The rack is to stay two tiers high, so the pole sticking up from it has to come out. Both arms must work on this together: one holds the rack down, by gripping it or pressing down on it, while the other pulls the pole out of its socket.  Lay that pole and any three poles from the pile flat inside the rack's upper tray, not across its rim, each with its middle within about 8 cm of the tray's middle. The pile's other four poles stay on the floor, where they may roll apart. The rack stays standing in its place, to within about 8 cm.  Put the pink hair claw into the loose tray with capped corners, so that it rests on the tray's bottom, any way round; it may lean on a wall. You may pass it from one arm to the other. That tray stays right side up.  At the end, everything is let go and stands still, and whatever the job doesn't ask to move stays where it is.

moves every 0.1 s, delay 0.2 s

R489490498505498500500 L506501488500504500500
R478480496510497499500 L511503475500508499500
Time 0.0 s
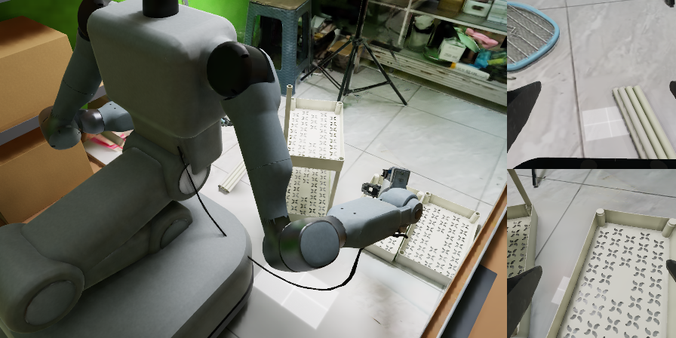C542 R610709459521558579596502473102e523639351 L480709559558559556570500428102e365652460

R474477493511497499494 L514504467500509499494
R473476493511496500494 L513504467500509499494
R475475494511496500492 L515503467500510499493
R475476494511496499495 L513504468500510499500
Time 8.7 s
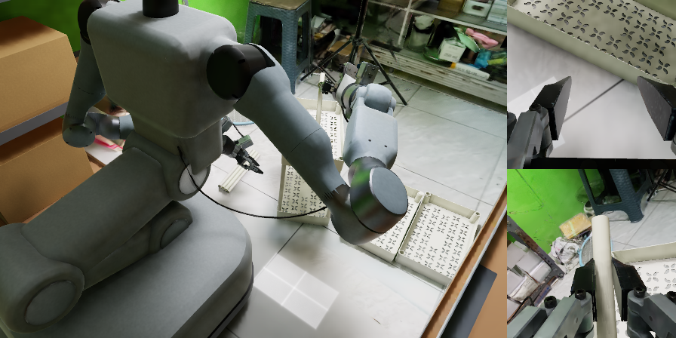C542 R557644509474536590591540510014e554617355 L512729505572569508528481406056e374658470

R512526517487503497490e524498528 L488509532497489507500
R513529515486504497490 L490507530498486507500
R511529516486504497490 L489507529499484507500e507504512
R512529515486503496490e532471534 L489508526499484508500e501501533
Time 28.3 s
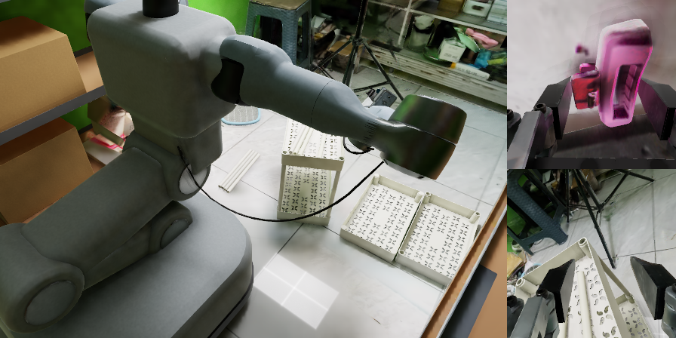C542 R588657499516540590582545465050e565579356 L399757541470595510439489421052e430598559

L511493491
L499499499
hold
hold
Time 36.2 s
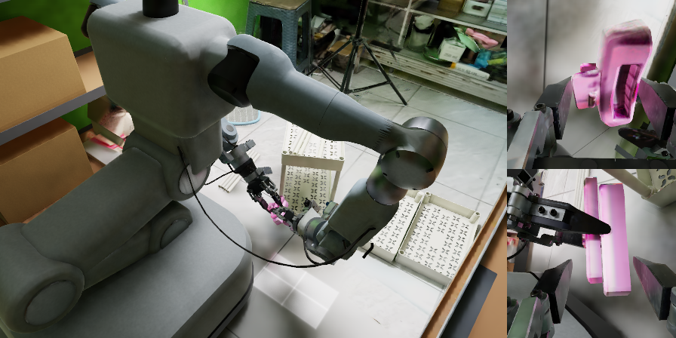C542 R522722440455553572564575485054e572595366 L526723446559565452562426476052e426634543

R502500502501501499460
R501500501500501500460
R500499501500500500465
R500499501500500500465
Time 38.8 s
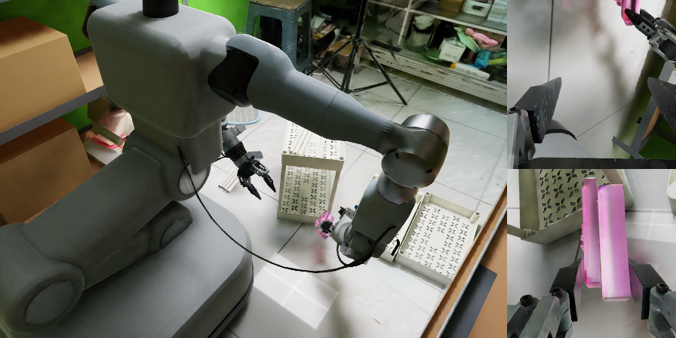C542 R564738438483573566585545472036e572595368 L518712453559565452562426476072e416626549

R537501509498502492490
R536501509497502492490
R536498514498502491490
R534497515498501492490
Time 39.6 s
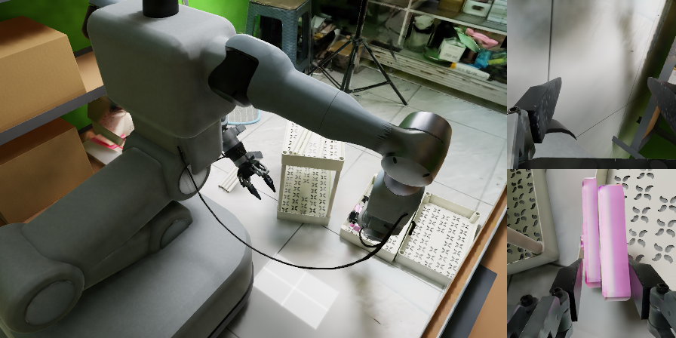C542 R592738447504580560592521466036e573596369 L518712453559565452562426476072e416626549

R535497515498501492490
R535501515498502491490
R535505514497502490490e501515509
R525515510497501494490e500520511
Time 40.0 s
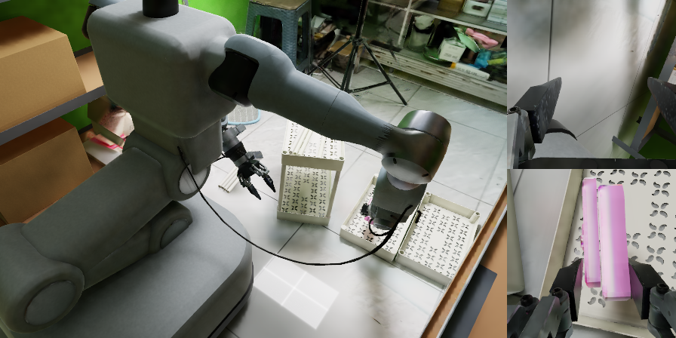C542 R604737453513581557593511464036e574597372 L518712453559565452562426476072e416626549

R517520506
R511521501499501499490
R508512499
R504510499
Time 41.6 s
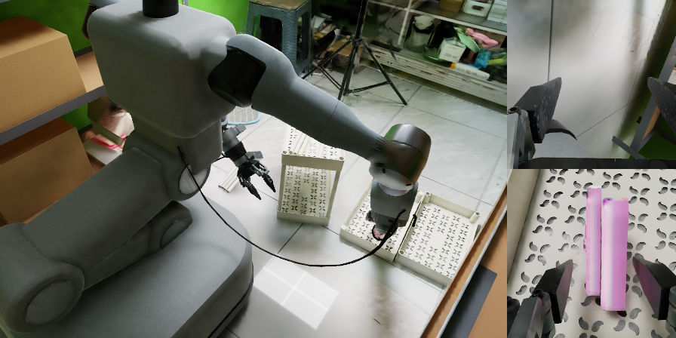C542 R617751458522581555592501462056e574612382 L518712453559565452562426476072e416626549

R499502498
hold
hold
R497477493
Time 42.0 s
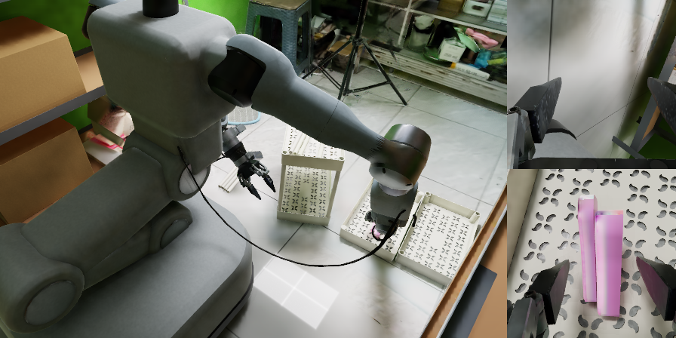C542 R617752458522581554592500462060e574610381 L518712453559565452562426476072e416626549

R494454485
R496441490
R494440501
R497462508
R499486506
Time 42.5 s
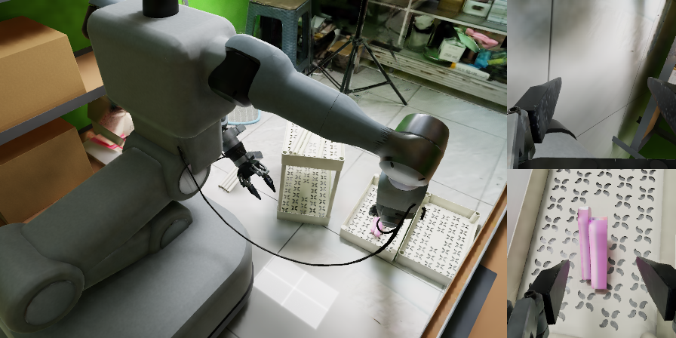C542 R616735452522582553592500461060e574598372 L518712453559565452562426476072e416626549

R498499502
hold
hold
hold
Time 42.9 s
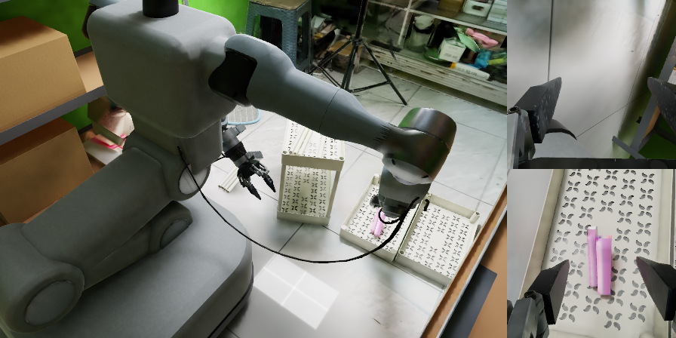C542 R615728454522581554592500462060e573593368 L518712453559565452562426476072e416626549

hold
hold
hold
hold
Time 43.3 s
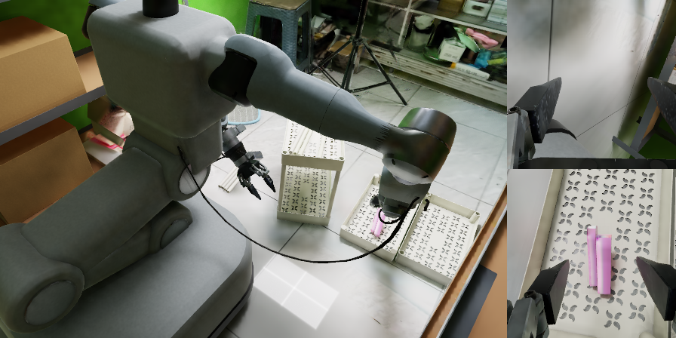C542 R615728454522581554592500462060e573593368 L518712453559565452562426476072e416626549

hold
hold
hold
hold
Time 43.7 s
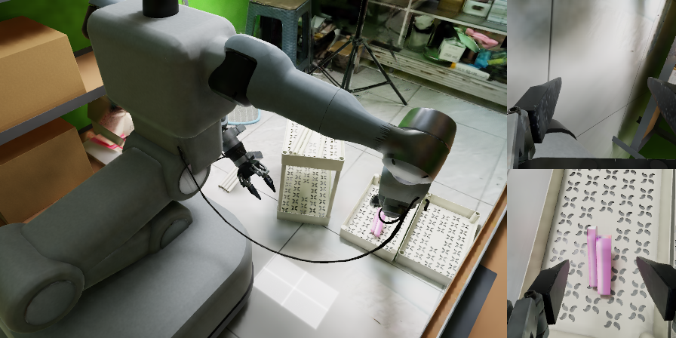C542 R615728454522581554592500462060e573593368 L518712453559565452562426476072e416626549

hold
hold
hold
hold
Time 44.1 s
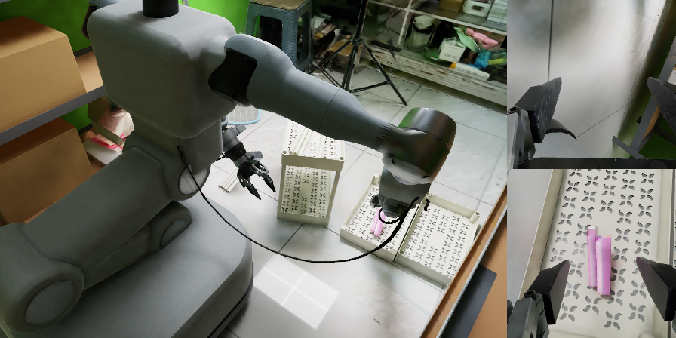C542 R615728454522581554592500462060e573593368 L518712453559565452562426476072e416626549

done
